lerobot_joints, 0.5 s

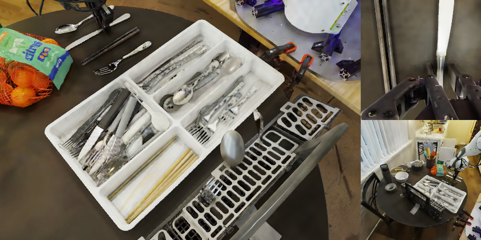R joints -29 37 -11 -115 16 151 130, 451 -390 13, 0 0 -100, -1 -100 0, 24. Camera 668 192 536, -31 -34 -89, -75 66 0
{"j1.pos": -28.7, "j2.pos": 37.0, "j3.pos": -11.1, "j4.pos": -115.3, "j5.pos": 16.2, "j6.pos": 151.1, "j7.pos": 129.7, "grip.pos": 27}

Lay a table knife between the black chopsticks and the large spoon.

{"j1.pos": -25.3, "j2.pos": 25.0, "j3.pos": -15.2, "j4.pos": -119.4, "j5.pos": 11.4, "j6.pos": 142.9, "j7.pos": 132.7, "grip.pos": 28}
